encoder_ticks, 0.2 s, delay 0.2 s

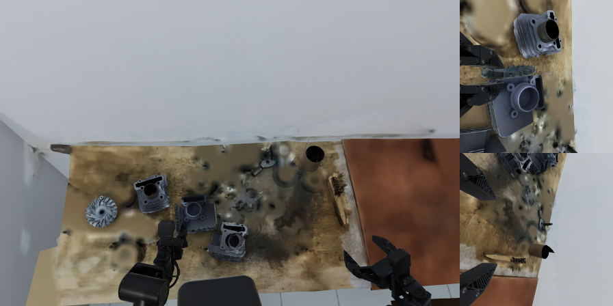R joints 33 -8 -58 -137 -5 39 74, 277 -439 238, 76 32 -57, 39 -92 1, 103. L joints 20 4 -9 -141 9 70 13, 381 155 92, 69 -6 -73, -8 -100 0, 26. Camera 67 -27 1327, 45 -2 -89, -4 -100 0
2423,1956,1390,485,1995,2493,2886,103,2280,2090,1944,439,2153,2846,2197,26

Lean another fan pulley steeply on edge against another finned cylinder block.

2423,1956,1390,485,1995,2493,2886,103,2281,2092,1945,435,2155,2841,2196,28
